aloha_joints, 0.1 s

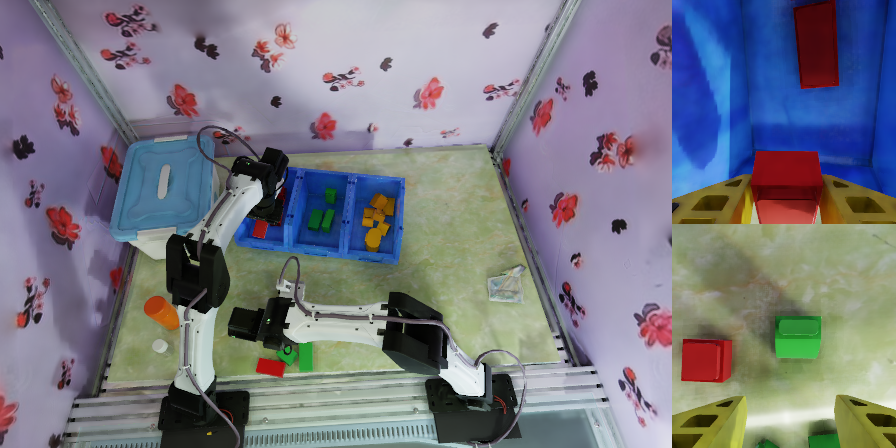R joints 75 124 100 -61 25 81, 178 98 70, 42 -4 -91, -11 -99 -1, 44. L joints -20 128 118 -71 -14 -5, 454 177 110, 22 18 -96, -22 -95 -23, 31. Camera -105 -3 953, 53 -2 -85, -6 -100 -2
[-0.356, 2.231, 2.057, -1.236, -0.243, -0.090, 0.34, 1.314, 2.164, 1.741, -1.065, 0.440, 1.415, 0.47]

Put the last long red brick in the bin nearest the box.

[-0.348, 2.237, 2.087, -1.217, -0.271, -0.066, 0.00, 1.319, 2.157, 1.731, -1.088, 0.488, 1.439, 0.47]
